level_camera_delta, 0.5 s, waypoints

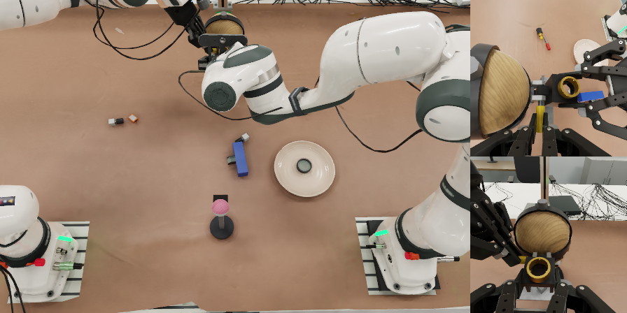R -23 817 702, 1 58 82, 100 -1 0, 44. L -72 822 741, 49 84 -22, 1 -26 -97, 13. Camera 1072, 1 91 42, 100 -1 0

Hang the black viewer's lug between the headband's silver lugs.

R500500500500500500459 L504500498505496498488
